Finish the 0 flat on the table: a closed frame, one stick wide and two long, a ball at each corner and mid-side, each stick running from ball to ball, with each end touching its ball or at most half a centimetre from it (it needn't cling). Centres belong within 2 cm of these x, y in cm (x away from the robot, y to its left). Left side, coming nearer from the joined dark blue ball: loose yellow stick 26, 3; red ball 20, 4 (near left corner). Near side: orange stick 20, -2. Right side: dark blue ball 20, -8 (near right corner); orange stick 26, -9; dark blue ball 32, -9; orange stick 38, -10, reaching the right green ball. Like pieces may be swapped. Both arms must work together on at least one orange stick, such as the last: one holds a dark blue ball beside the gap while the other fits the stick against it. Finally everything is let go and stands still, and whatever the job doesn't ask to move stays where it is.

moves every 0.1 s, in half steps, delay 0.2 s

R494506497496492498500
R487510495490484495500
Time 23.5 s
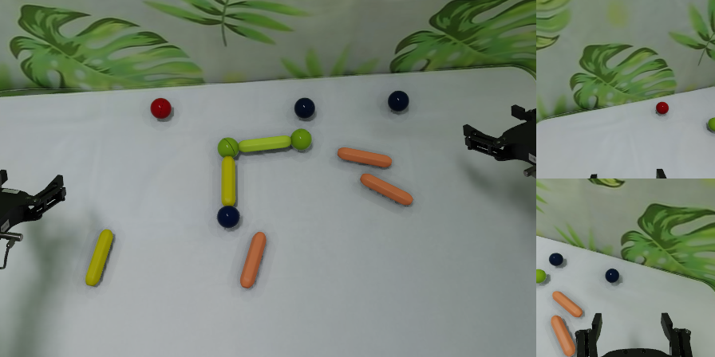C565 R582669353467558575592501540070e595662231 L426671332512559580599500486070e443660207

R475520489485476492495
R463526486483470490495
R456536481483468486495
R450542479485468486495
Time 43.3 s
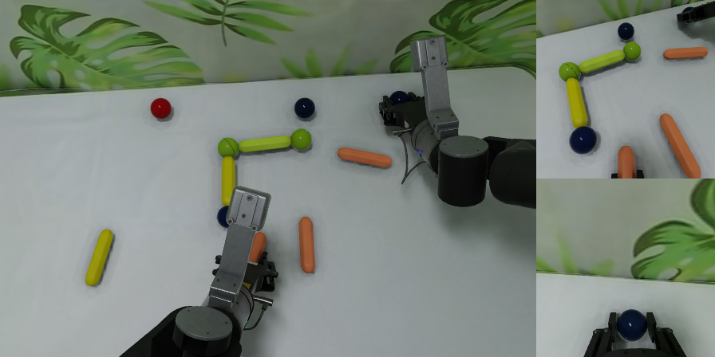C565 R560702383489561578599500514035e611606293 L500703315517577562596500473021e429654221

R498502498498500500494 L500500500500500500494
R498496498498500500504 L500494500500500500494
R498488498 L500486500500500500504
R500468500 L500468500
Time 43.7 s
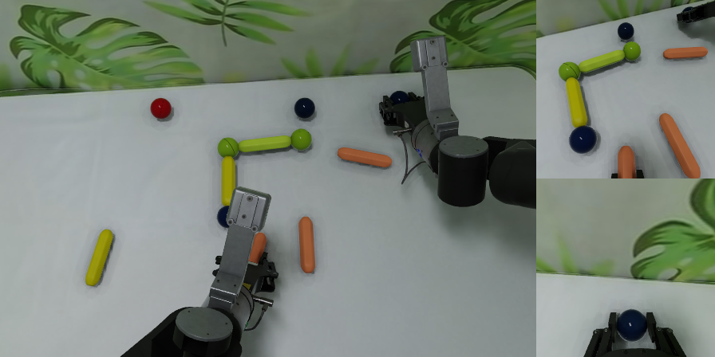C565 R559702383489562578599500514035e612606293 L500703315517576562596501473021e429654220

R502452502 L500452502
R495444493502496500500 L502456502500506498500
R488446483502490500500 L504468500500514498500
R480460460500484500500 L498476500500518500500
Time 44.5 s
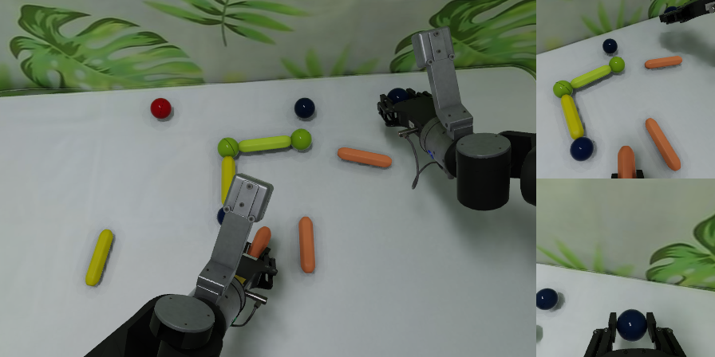C565 R554688374480562576597500525035e620598288 L500692314526576559592500460021e423650223

R469494436498486500500e522504480 L500490496500518500500e461466522
R471496437500488500500e522508480 L498492496500518500500
R469502432500488502500 L498494496500518502500
R469506432498486502500 L498498496502516502500
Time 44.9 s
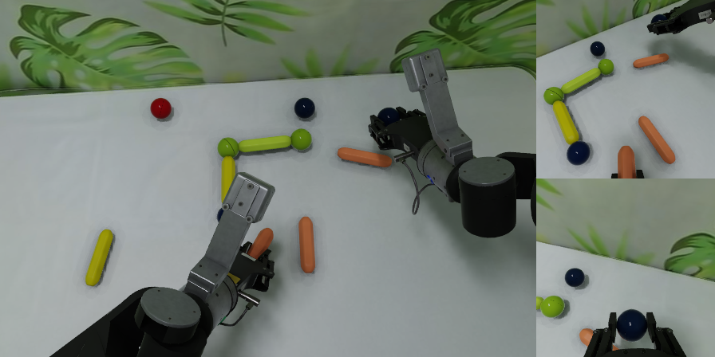C565 R549686363474561575594499534035e623597285 L501691312533577555586499450021e417645226

R471504433498486500500 L499498494502516500500
R469502432498486500500 L501500492500518500500
R469502434498486500500 L498498496500518502500
R471502437500488500500e514518483 L498498498500516502500e478468518
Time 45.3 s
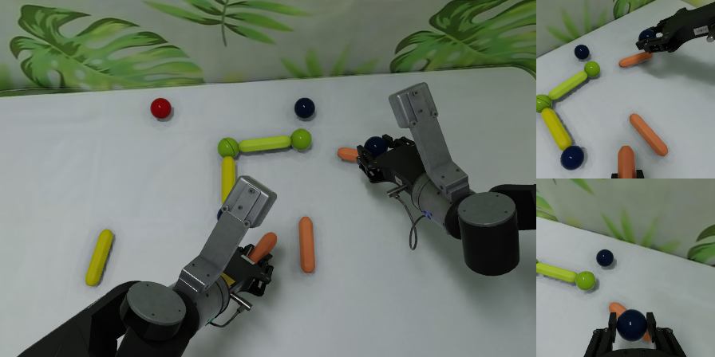C565 R542687349466561571590500543035e626598283 L502691311540576551579499439021e413640227

R469502432500488500500e514522481 L496500496500516502500
R471506431496488502500 L496500496500516502500
R469504432496486500500 L496500496500516500500
R469504432498486500500 L498500496500518500500
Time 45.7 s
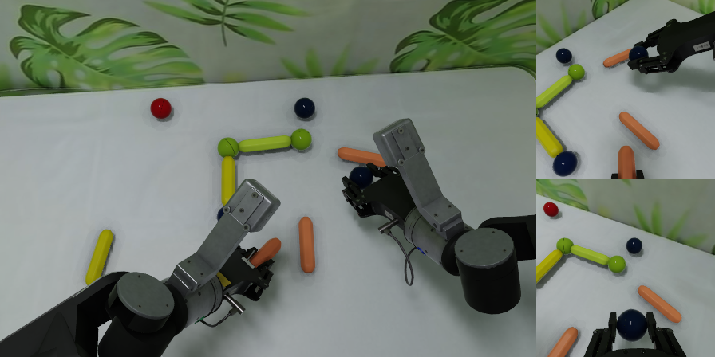C565 R536687337459561568586500551035e628600281 L502690309545577546571500430021e409634230

R469504432498486500500 L496502496500516502500
R467506430498486500500e503520492 L498500498502516502500
R465506428498484500500e503526492 L498500496502518500500
R469510430498486502500 L496500496500516500500
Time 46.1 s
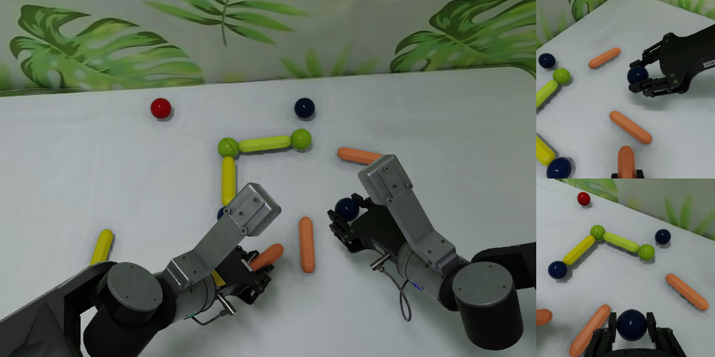C565 R530687325453561564580499560035e628602281 L503690308551577540562500421021e407630231

R471510433498488500500 L496500496500516502500
R469514428498486500500 L498500496500518500500
R467514430498486500500 L498500496500516500500
R474522441498486500500e496530496 L496502496500518502500
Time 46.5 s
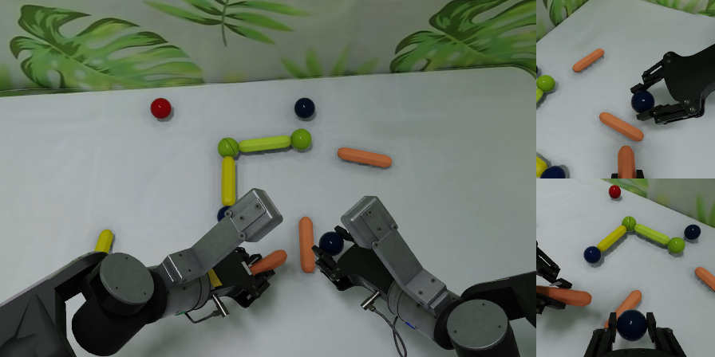C565 R523688312447561559574499567035e627606280 L504690306556576533551500414021e405627233

R474524447498482500500e499528490 L501500492500524500500
R491540469496490500500 L496502496500520500500
R499542492 L494502499500514502500
R502538498 L498502500500510502500
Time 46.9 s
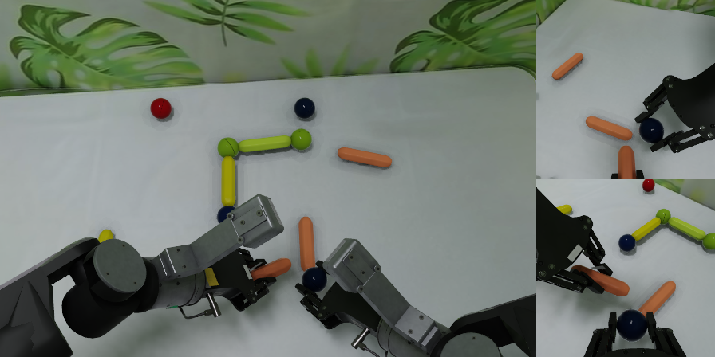C565 R519692302441561553567500574035e625611281 L504691304560576524538500407021e404625235

R500530496 L500500500500508500500
R500526496 L500500498500506500500
R500518496e501518490 L498500500500504500500
R500516496e503518488 L500502498500508500500
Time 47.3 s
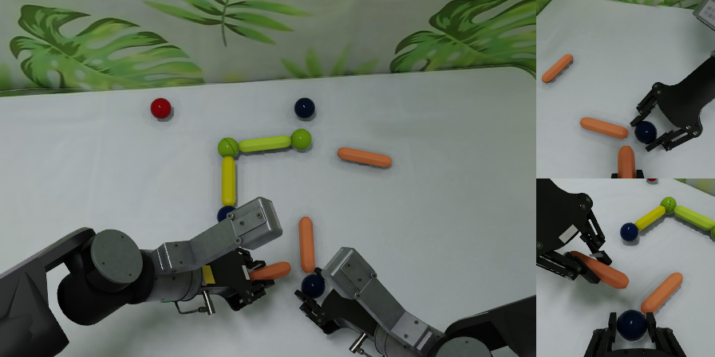C565 R519699303442562553567500574035e624614281 L504691304561577520532500405021e404623237

R502516498 L500504496500514500500
R502516498 L500502496500516500500
R498510498 L500500500500510500500
R498508498 L500502498500512500500
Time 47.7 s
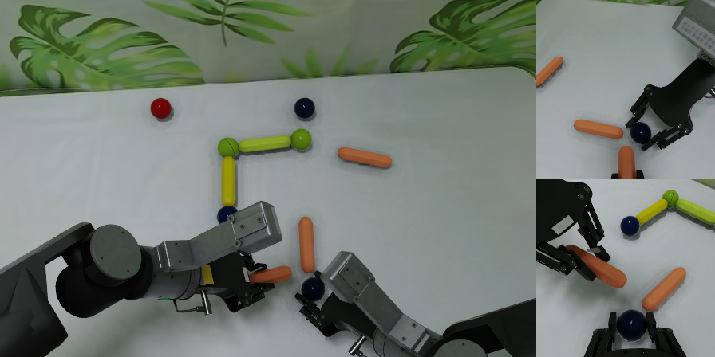C565 R519701302442562553567500574035e624616280 L504691302563576515523500403021e404623238

R500506498 L503506494500518500500
R500504500 L500504498500512500500
R500504498
R502504498
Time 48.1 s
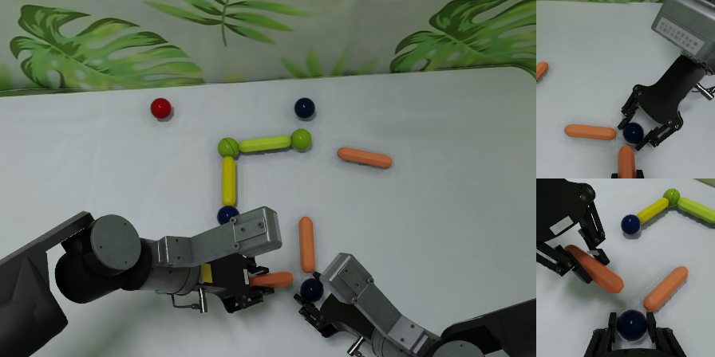C565 R519702302441561553567500574035e623617280 L504692302564576509515500401021e405623240

R502504498
R502504498
R502504498
R502504498
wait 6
R500502504500500500508 L500518500500498500508
R499502508 L500536500
R499502514 L500546498
R498502516 L500540498
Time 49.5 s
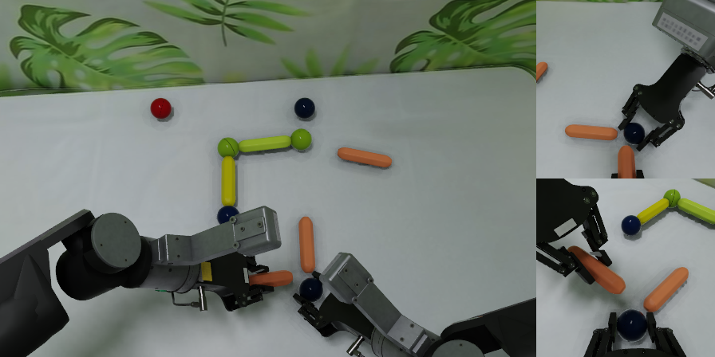C565 R518702303441561553567501575035e623617280 L504695302564576510515500401021e405623240

R500502516 L500530498
R500500514 L500524498
R501500512 L500520498
R501500510 L500514498
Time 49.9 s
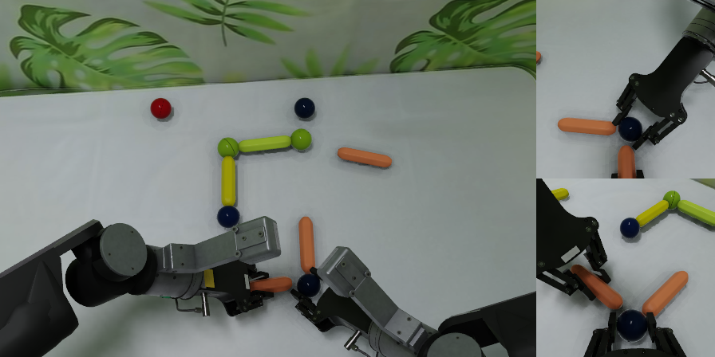C565 R518702304441561552567501575035e623617281 L504701302564576510515500401021e407626241

R501500506 L504510500
R501500506 L506508501
R501500506 L510504501
R502500504 L512502501
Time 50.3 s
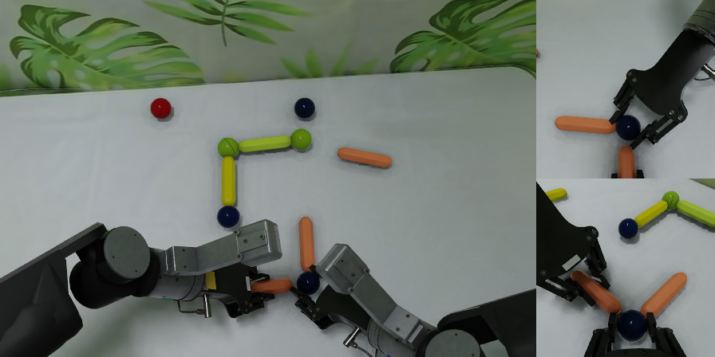C565 R518702305441561552567501574035e623617281 L505703302564576510515500401021e407627241

R502500504 L510502501
R502500504 L506502501
R502500504 L506502501
L506502499
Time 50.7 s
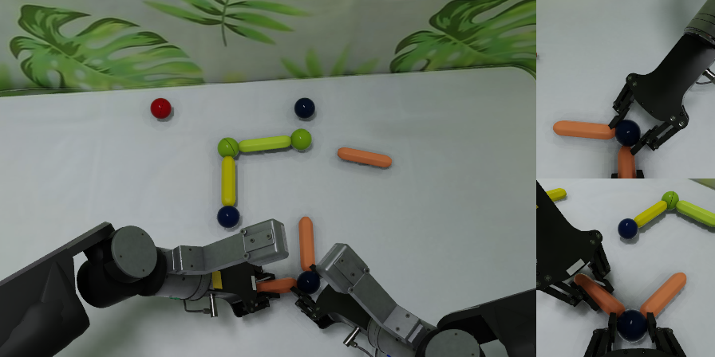C565 R518702305441561553567501574035e623617281 L507703302564576510515500401021e408627242

L504502498
L502502498
L502502498
L502502498
L502502498
L502502496
L502502496
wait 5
L502502498500498500514
L500502498500498500511
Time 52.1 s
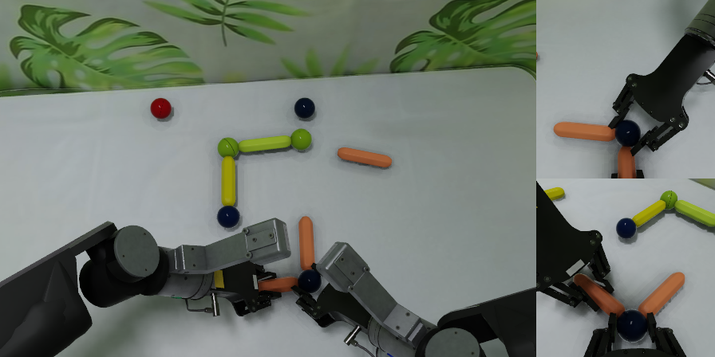C565 R518702306441561553567500574035e623617281 L507703303564576510515500401021e408628242

L500500498498500502507
hold
hold
hold
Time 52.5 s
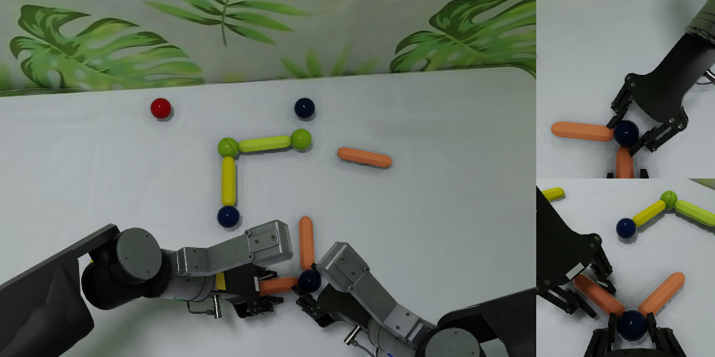C565 R518702306441561553567500574035e623617281 L508704302563577510516500401032e409628242

R500498500500500500514
R500498500500500500511
R500500500500500500507
hold
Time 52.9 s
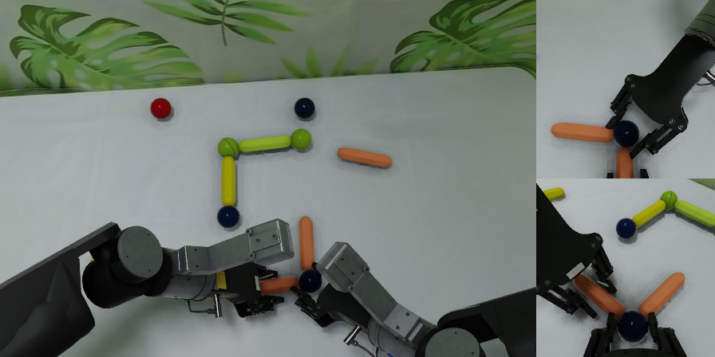C565 R518702306441561553567500574046e623617281 L508704302563577510516500401032e409628243

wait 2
R500488500 L498490500
R500478500 L498482500
R500456502 L500464502
R502442504 L502452502
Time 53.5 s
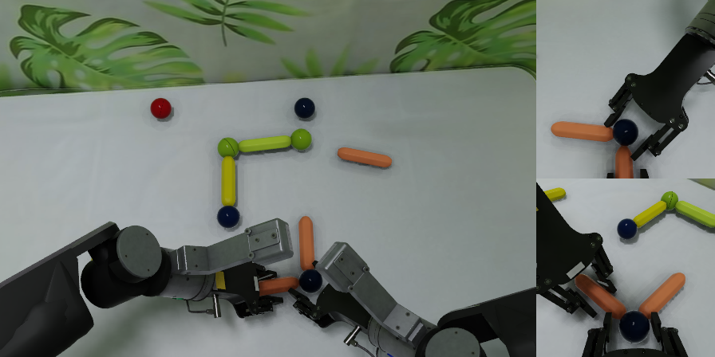C565 R518701305441562552567500575046e624615281 L507702302563577509516499401032e408627242

R505446513500496498500 L493444505502490498500
R510460519498492496500 L483444508502480498500
R518470536497490494500 L459456508502470500505
R523474545495488493500 L445466508502464500505
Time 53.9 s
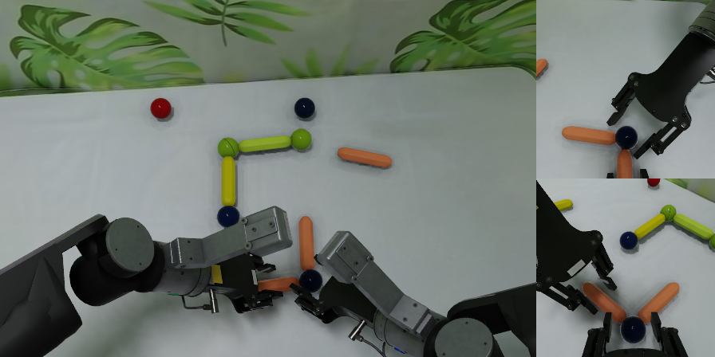C565 R519692306441564549564500577046e627609279 L506692303563577514523499403032e405624239

R530476558497488492500 L433482507500462502508
R533482564499490492500 L429490506500464502506
R524486553501494494500 L447496504500476502500
R528492553499492494500 L445500504500476500500
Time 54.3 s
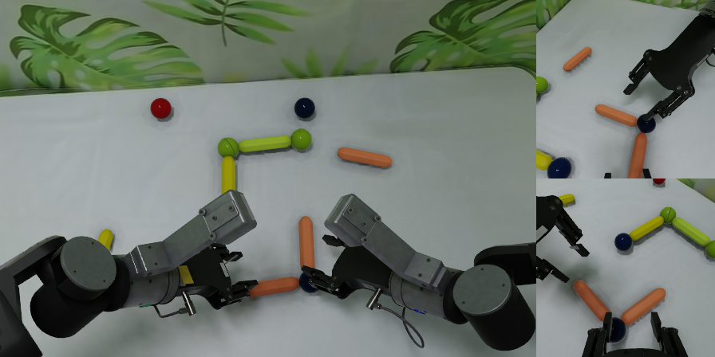C565 R523689313439569539555501583046e631602276 L493687305556577530548500412040e400618229

R532494558497488492500 L437498507502470500500
R532492558501494492500 L445502506502476502500
R528492555501492494500 L449500505500476500500
R532498558497488492500 L437500507500470500500
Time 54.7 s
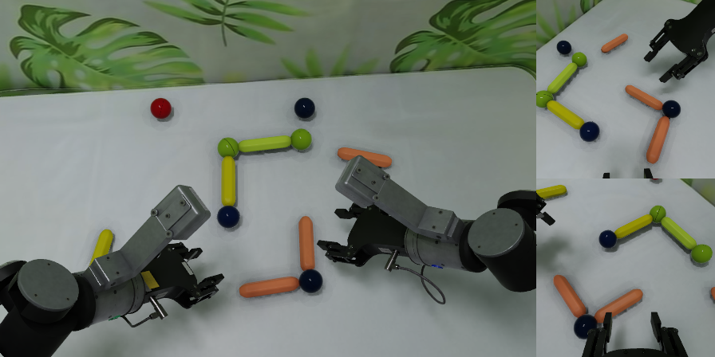C565 R528688323440573534550500587046e632598276 L482688306550577540562500422041e397613222

R530496556499492492500 L445502506500476502500
R526496555501492492500 L447500506500476500500
R530500558499488492500 L437498509500470500500
R527500551499492494500 L445500506500476502500
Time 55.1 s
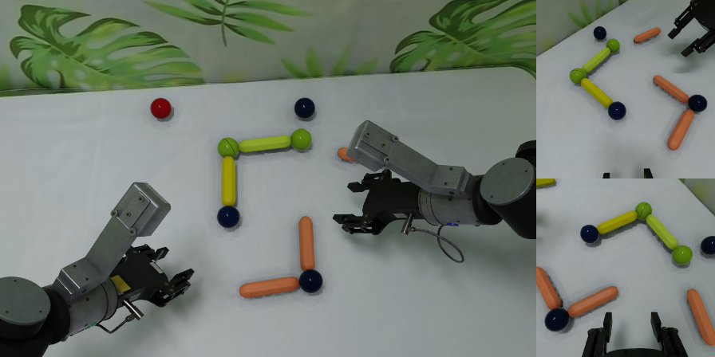C565 R533688331442577526542501591046e631595278 L471687308542577548576499435041e396608217

R529502551499492492500 L447502506500476502500
R532506556497488490500 L437502509502468500500
R529502551501492492500 L447502506502476500500
R523504545501492492500 L451506503500480502500
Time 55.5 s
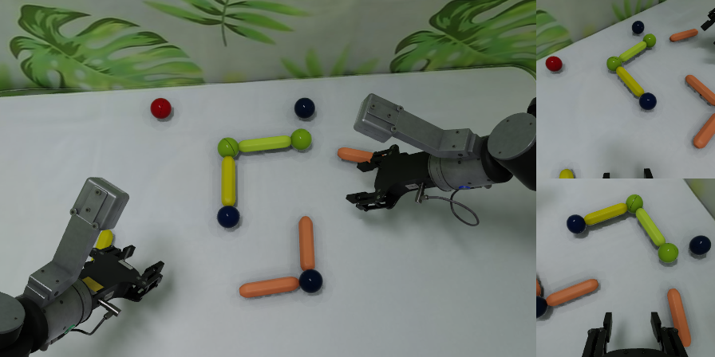C565 R539689341444581519534501594046e628594281 L458688309530577556588500452041e395604214

R522506539499490494500 L449506507500476502500
R522504543501492494500 L451508507500478500500
R517504532501496494500 L465506504500484500500
R511506525500496496500 L469506505500486502500
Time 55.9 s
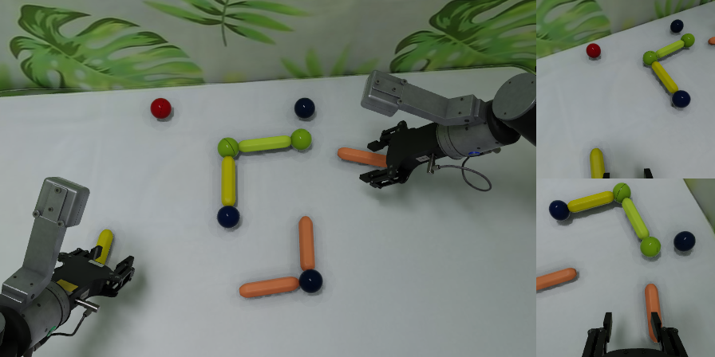C565 R544690348447583515528501596046e624593286 L449689310522578559594499466041e395601212

R512506521500494496500 L475506503500488500500
R512506517 L477506504500490500500
R509506513498498498500 L482506502500490500500
R507506511498496498500 L486504502502492500500
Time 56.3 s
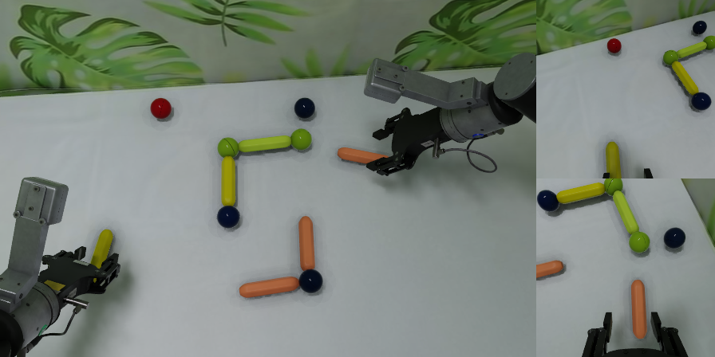C565 R546690353448585514525500597046e621593288 L444690311517578560597500474041e395600211

R507506511 L486506502502494500500
R507508511500498498500 L486508500500492502500
R509508509500498496500 L484506500498492502500
R505506507 L494504499
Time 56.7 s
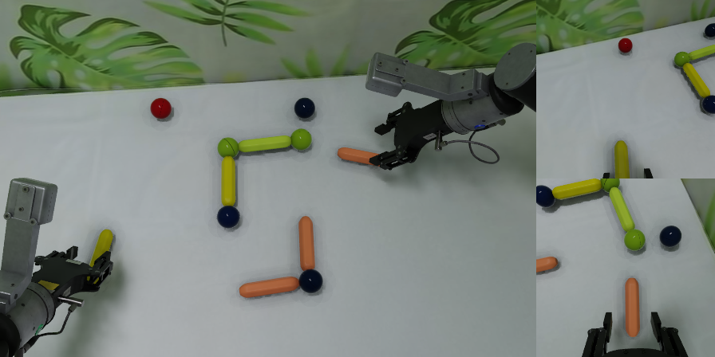C565 R547691355449585512523500597046e619593289 L441691311513578562598500480041e395600211

R502502502 L496502502
hold
hold
hold
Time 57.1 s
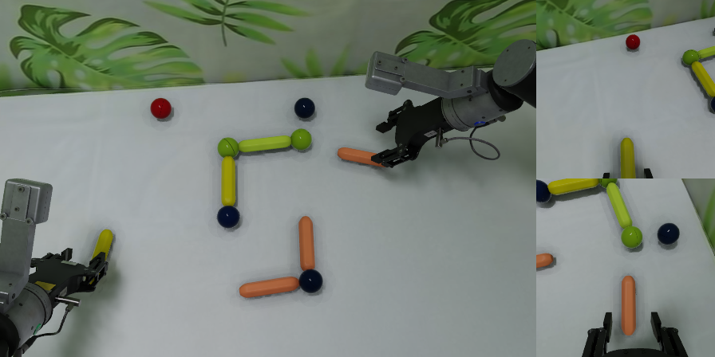C565 R547692356450586512523500597046e618593290 L440691311512578561598500481041e395602212

hold
R490520501 L507518511
R480538502500498500500 L512536517502502500500
R474548499 L510546517
R478548502 L507548513
R486538500 L505540509
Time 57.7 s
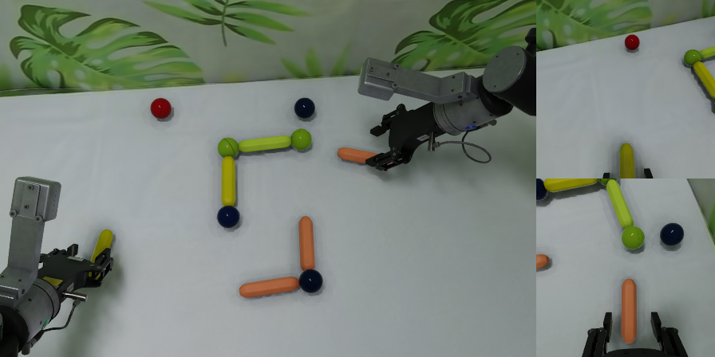C565 R544697356450586512522499598046e615596292 L441697314512577562598501480041e395606214

R490530499 L504532504
R494518501500500502494 L502520500498500498494
R496512502500500502494 L502512500498500500494
R498506502500500500488 L500506498500500500488
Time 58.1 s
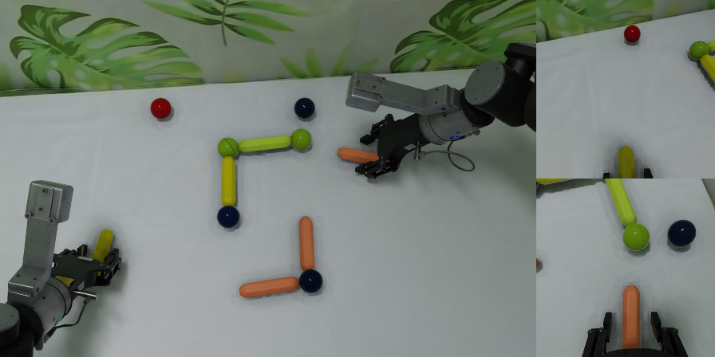C565 R542703356450586511521500598044e612599294 L442703316513578562598500480039e397611216

R498502500500500500488 L500504498500500500488
R498500500500500500488 L500502498500500500488
R500500500500500500488 L500502498500500500488
R500500500500500500488 L500502498500500500488
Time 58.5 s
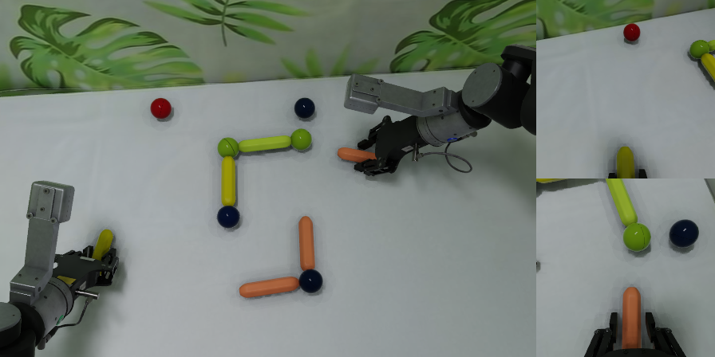C565 R542704356450586511521500598029e611600294 L442703316513578562598500480024e397612216

R500500500500500500488 L500502498500500500490
R500500500500500500490 L500502498500500500494
R500500500500500500494 L500502498500500500494
R500500500500500500494 L500502498500500500494
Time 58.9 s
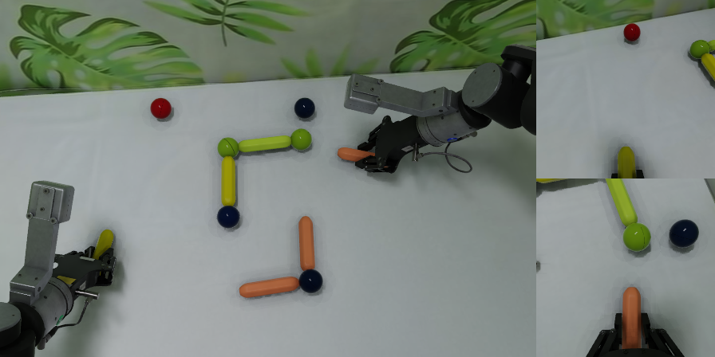C565 R542704356450586511521500598021e611600294 L442703316513578562598500480021e397612216

R500492500500500500494 L498496498500500500504
R500486500500500500504 L498488498
R500466502 L500468498
R500450502 L500450502
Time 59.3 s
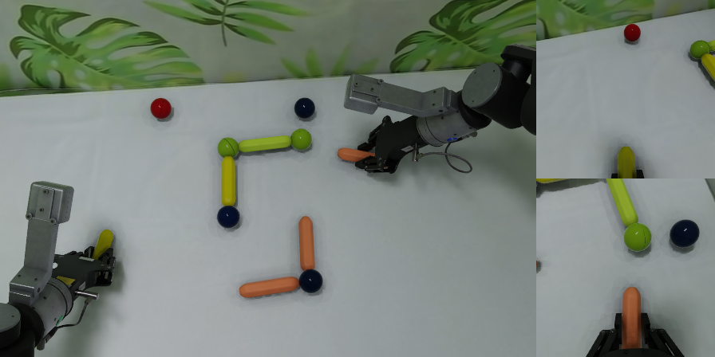C565 R542703356450586511521500598021e612599294 L442703316513578562598500480021e396611216

R496446504500510502500 L506450505
R494450503500520502500 L512460505502496502500
R486460499502530500500 L520466502
R480466496502534500500 L526466503500496500500
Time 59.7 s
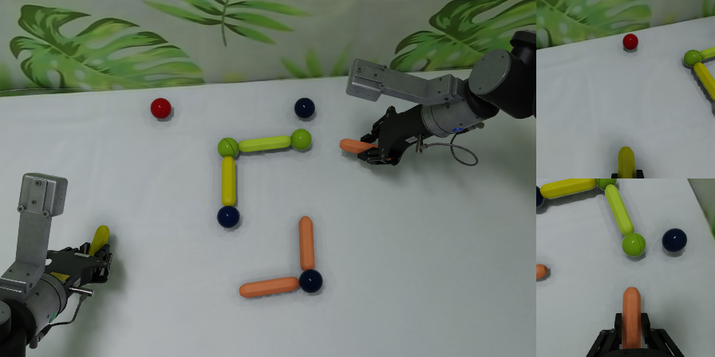C565 R542695356451586514528501596021e615595292 L443695315511578562598500482021e396608215

R471478487500534502500 L534472504500494498500
R469486489500536502500 L544474505502494498500
R468496482500536502500 L554482502502494500500
R468500480500536502500 L560484500502494500500
